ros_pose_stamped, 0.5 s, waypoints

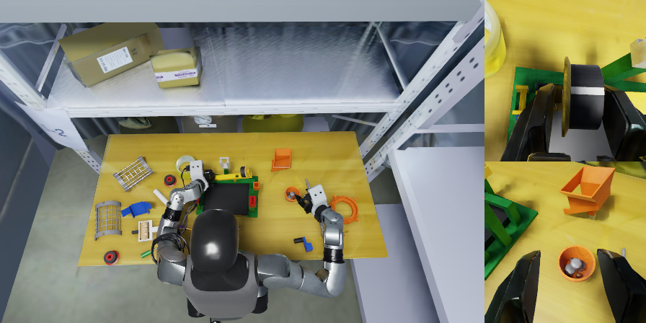R 276 -282 176, 76 40 -51, 44 -90 -3, 43. L 380 76 105, 70 -27 -66, -4 -94 33, 34. Camera -82 -38 1116, 46 -2 -89, 0 -100 2
right_pose: {position: {x: 0.2756, y: -0.2820, z: 0.1755}, orientation: {x: -0.848, y: -0.190, z: -0.478, w: 0.126}}
right_gripper: {position: 0.0430}
left_pose: {position: {x: 0.3804, y: 0.0758, z: 0.1052}, orientation: {x: 0.910, y: 0.044, z: 0.377, w: 0.166}}
left_gripper: {position: 0.0340}

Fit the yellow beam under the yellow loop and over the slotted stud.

right_pose: {position: {x: 0.2757, y: -0.2812, z: 0.1763}, orientation: {x: -0.848, y: -0.190, z: -0.479, w: 0.128}}
right_gripper: {position: 0.0436}
left_pose: {position: {x: 0.3807, y: 0.0770, z: 0.0969}, orientation: {x: 0.910, y: 0.044, z: 0.377, w: 0.167}}
left_gripper: {position: 0.0000}
